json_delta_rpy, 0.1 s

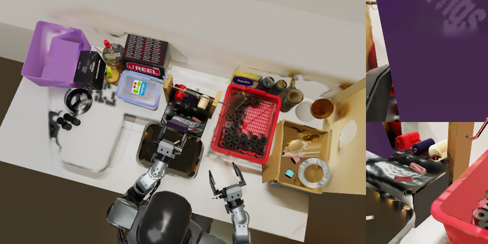R 238 -109 169, 78 63 -5, 63 -78 -3, 81. L 322 88 194, 100 -8 2, -8 -100 0, 62. Camera 150 0 1237, 18 7 -98, 34 -94 0

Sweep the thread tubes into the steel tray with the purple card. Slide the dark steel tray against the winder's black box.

{"right": {"position": {"x": -0.3, "y": 0.1, "z": -0.1}, "grip": 1.00}, "left": {"position": {"x": 15.9, "y": -10.6, "z": -1.4}, "rotation": {"roll": 0.1, "pitch": 0.2, "yaw": -0.8}, "grip": 0.55}}
